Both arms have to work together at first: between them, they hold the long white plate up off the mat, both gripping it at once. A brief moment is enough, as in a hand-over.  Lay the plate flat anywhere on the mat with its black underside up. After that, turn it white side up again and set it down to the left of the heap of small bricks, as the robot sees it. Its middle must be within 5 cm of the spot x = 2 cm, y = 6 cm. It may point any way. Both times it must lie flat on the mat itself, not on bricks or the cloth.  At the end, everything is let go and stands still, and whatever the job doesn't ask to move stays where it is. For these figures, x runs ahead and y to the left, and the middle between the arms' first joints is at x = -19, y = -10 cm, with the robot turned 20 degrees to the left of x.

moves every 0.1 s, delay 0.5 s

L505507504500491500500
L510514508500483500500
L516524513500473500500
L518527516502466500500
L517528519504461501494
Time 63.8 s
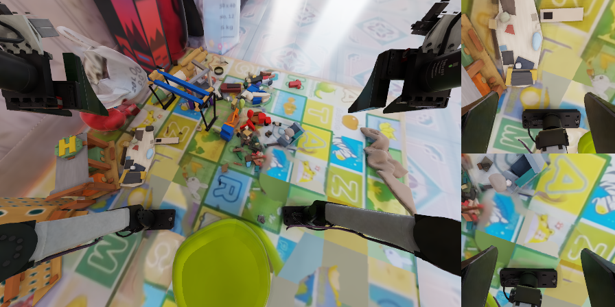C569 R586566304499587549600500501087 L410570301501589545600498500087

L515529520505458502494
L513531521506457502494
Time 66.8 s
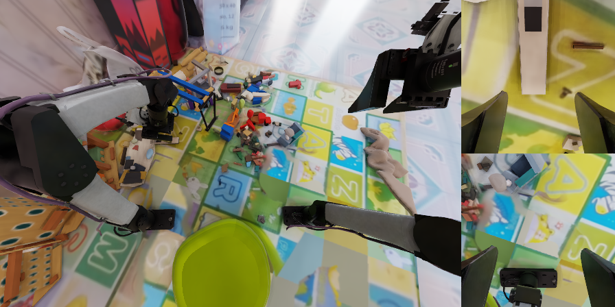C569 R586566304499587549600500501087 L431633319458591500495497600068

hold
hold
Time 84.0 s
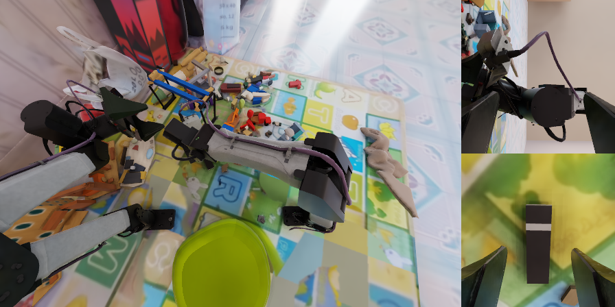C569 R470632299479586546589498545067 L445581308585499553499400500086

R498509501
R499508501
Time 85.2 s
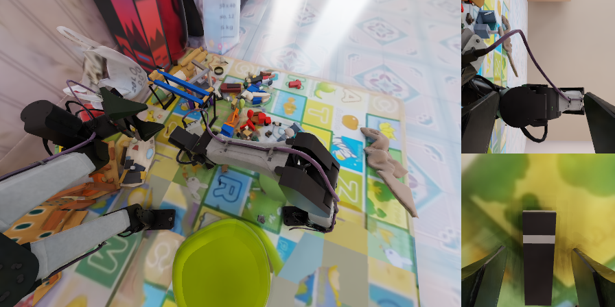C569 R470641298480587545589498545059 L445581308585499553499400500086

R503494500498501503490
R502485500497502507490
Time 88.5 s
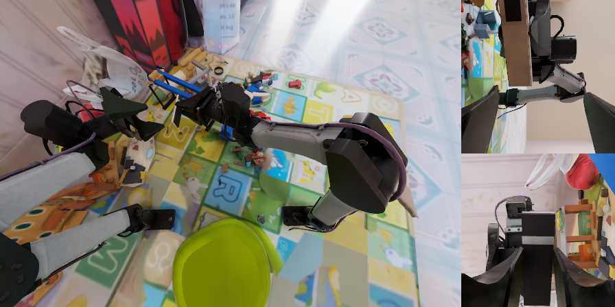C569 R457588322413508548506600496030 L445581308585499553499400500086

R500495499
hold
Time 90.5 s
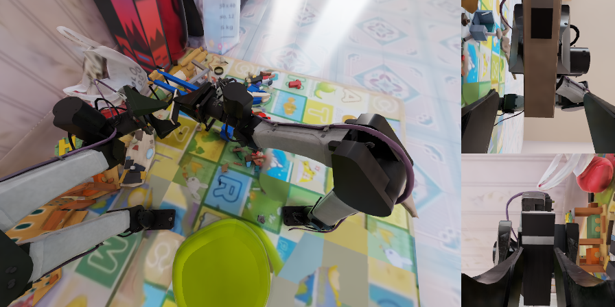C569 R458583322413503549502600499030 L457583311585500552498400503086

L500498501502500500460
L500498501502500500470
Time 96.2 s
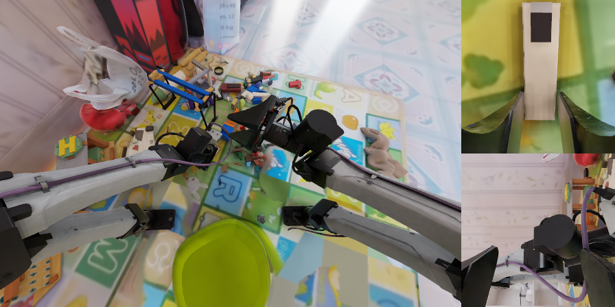C569 R499578298413503549503600498086 L474642293530585543583500444049

L501428502
L497448498
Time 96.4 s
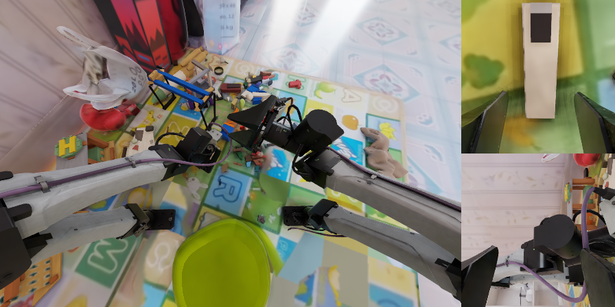C569 R499578298413503549503600498086 L474642293530585543582500443067

L493473493
L490492490496500503500
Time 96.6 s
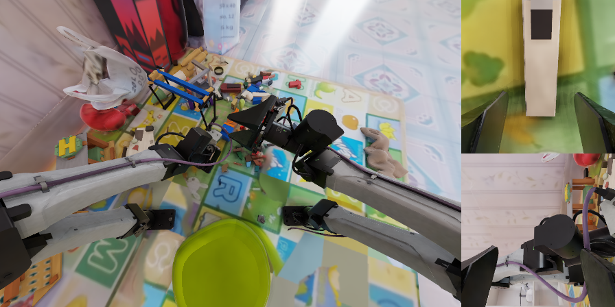C569 R499578298413503549503600498086 L474641292528587541582500443067

L493494492497499502500
L496492496
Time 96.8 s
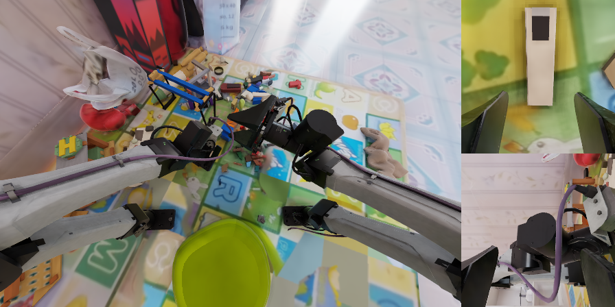C569 R499578298413503549503600499086 L475632294530586543582500443067

L498491498
L500490500
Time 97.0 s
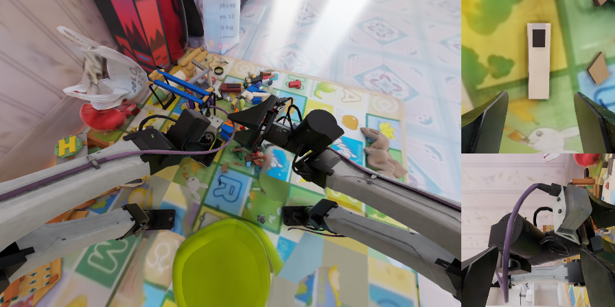C569 R499578298413503549503600499086 L476624295531584544582499443067

L502490501
L503491502
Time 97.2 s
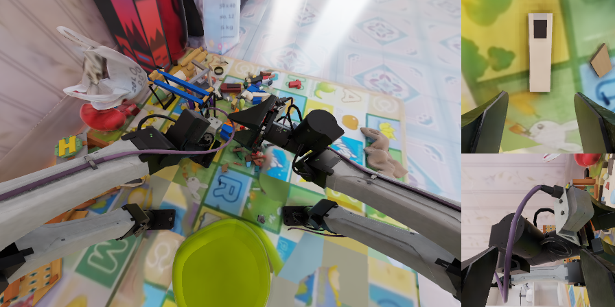C569 R499578298413503549503600499086 L475624293529586542582500443067

L501495501
hold
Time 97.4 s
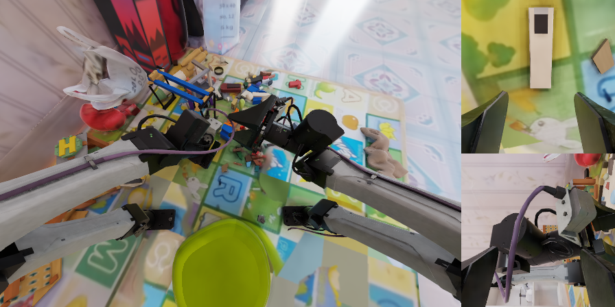C569 R499578298413503549503600499086 L474625292528587541582500443067

hold
hold
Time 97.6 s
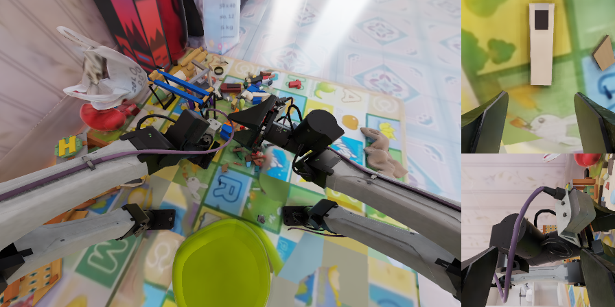C569 R499578298413503549503600499086 L474624292528587541582500443067

hold
hold
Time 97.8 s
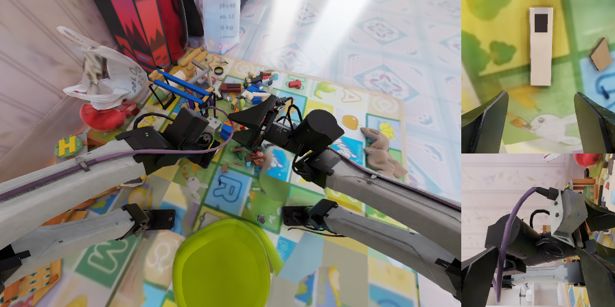C569 R499578298413503549503600499086 L474622292529586542582500443067

hold
hold
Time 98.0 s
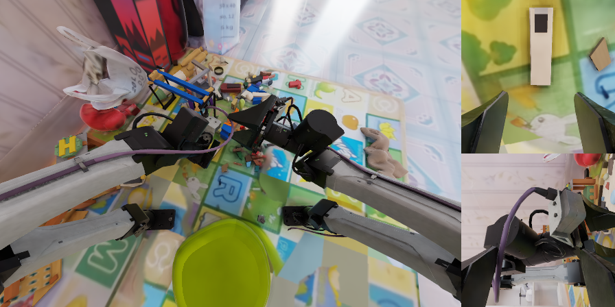C569 R499578298413503549503600499086 L474622292529586542582500443067

hold
hold
hold
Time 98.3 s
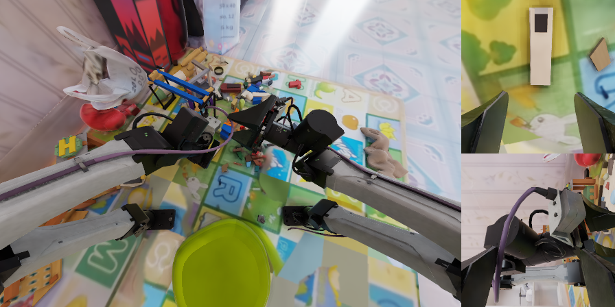C569 R499578298413503549503600499086 L474622292529586542583500444067

hold
hold
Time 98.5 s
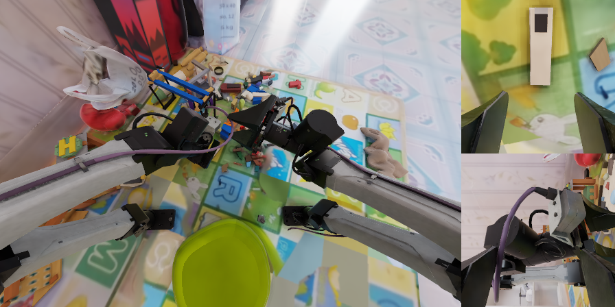C569 R499578298413503549503600499086 L474622292529586542583500444067

hold
hold
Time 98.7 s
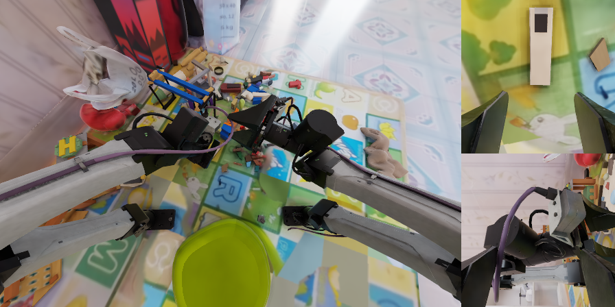C569 R499578298413503549503600499086 L474622292529586542583500444067

done
